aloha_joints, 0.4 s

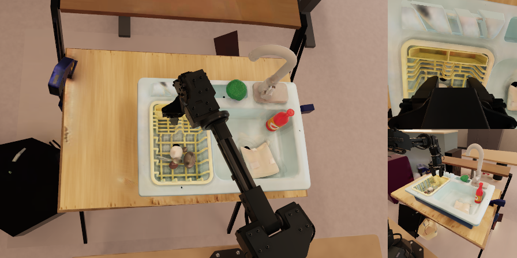R joints 18 20 -16 -3 89 13, 358 107 121, -8 -8 -99, 9 -99 7, 36. Camera 158 244 775, 25 -22 -94, -10 -97 20
[0.314, 0.352, -0.275, -0.056, 1.561, 0.219, 0.71]

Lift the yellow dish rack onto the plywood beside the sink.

[0.308, 0.285, -0.154, -0.007, 1.422, 0.319, 0.70]
